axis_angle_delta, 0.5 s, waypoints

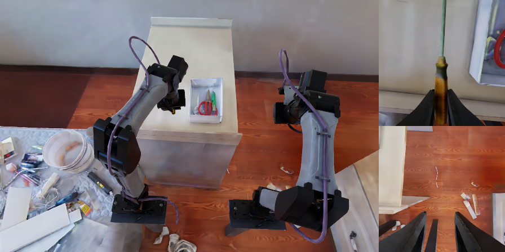R 275 -279 463, 48 -1 -88, -1 -100 1, 32. L 339 113 408, 28 -1 -96, 10 -99 4, 13. Camera -163 28 1071, 53 2 -85, 4 -100 0

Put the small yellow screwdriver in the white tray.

right position: 0.0 0.0 0.0; rotation: 0.61 -0.36 0.70 0.1; gripper: 3.2
left position: 8.7 -12.3 0.4; rotation: -0.12 -0.52 -0.85 8.0; gripper: 0.0
